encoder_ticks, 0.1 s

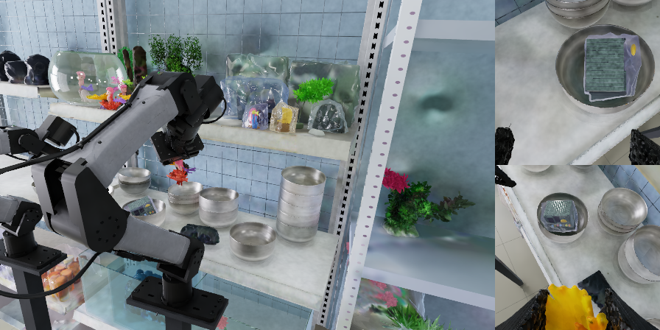R joints -11 39 69 -88 -39 -57, 128 -143 286, 52 54 -66, 80 -58 15, 38. L joints -10 32 29 -42 19 25, 197 137 146, 61 -44 -66, -66 -75 -10, 77. Camera -476 -515 507, 91 27 -31, 30 -95 5
1925,2496,2835,1052,1609,1398,38,1931,2408,2383,1575,2264,2329,77

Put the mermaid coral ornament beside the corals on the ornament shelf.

2166,2605,3048,1017,1759,1803,0,1759,2538,2401,1674,2138,2214,77
